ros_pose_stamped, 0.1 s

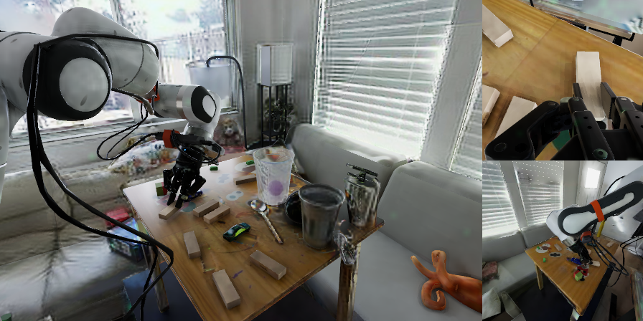R 429 147 27, -65 -25 -72, -36 93 0, 25. Camera 127 -451 416, 63 67 -39, 72 -70 -4
pose: {position: {x: 0.4285, y: 0.1467, z: 0.0272}, orientation: {x: 0.171, y: -0.911, z: 0.069, w: 0.368}}
gripper: {position: 0.0246}

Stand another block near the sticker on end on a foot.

pose: {position: {x: 0.4253, y: 0.1403, z: 0.0568}, orientation: {x: 0.099, y: -0.942, z: 0.032, w: 0.318}}
gripper: {position: 0.0003}
